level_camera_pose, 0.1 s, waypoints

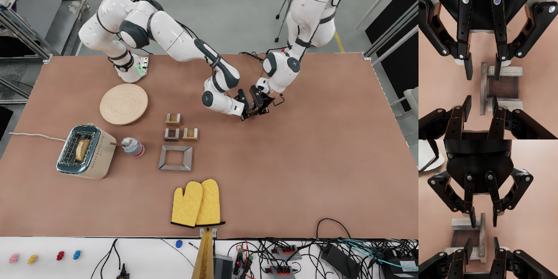R 220 876 501, 68 71 19, 27 -1 -96, 38. L 270 882 513, -24 97 -7, -28 0 96, 37. Camera 931, -1 94 35, 100 1 0
R555719375568571519527499404038 L567720378476597493472500596037

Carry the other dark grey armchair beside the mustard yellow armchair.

R554719375568571519527500404038 L568720379475597493472500596038
